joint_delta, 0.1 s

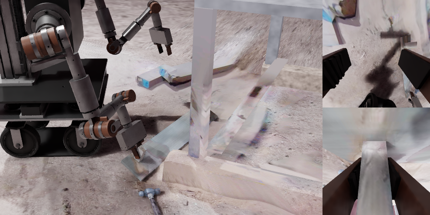R joints -77 79 37 -91 -7 94 -78, 315 -237 83, 34 -26 -90, 62 79 1, 28. L joints -113 -108 75 -118 23 120 -25, 459 435 327, 25 -2 -97, 59 -79 17, 72. Camera 375 -1776 1210, 2 87 -49, 100 -3 0

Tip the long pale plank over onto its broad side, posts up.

R497510492512488497505497 L497499502501502503499500
